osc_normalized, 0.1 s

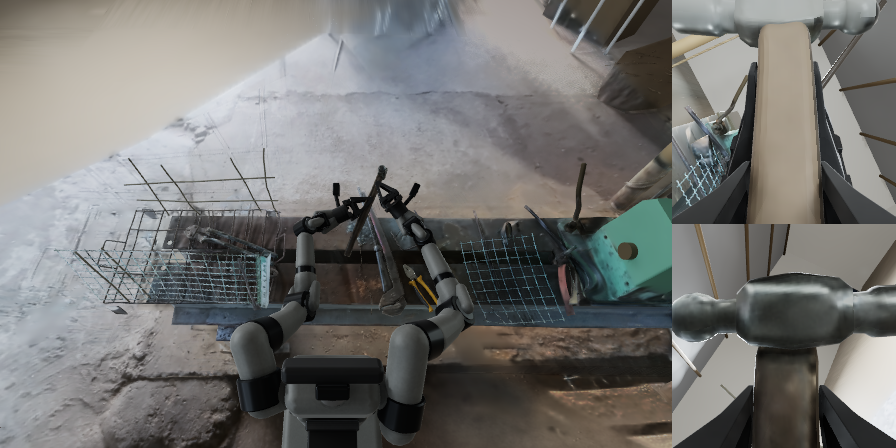R 666 -160 265, 75 59 28, 43 -13 -89, 34. L 619 -130 238, 33 -90 28, -44 11 89, 36. Camera -123 4 1231, 54 -1 -84, 0 -100 1

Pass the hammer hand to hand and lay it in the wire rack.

[-0.002, 0.003, -0.003, -0.002, 0.003, 0.002, 1.00, -0.007, 0.001, -0.002, -0.015, 0.002, -0.003, 1.00]
